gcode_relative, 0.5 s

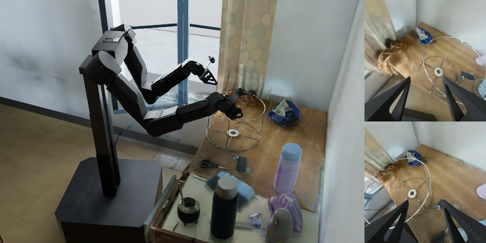R 756 -155 281, 62 49 -62, 49 -85 -18, 70. L 638 148 282, 79 6 -61, 22 -96 18, 69. Base. Camera 610 -1621 1210, -7 82 -56, 100 9 0

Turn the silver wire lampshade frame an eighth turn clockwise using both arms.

T1 G91 G1 X0.0 Y0.0 Z0.0 A0.0 B0.0 C0.0 S70.5
T2 G91 G1 X0.0 Y0.0 Z0.0 A0.0 B0.0 C0.0 S70.3
M100 (base) 24.2 5.2 0.0
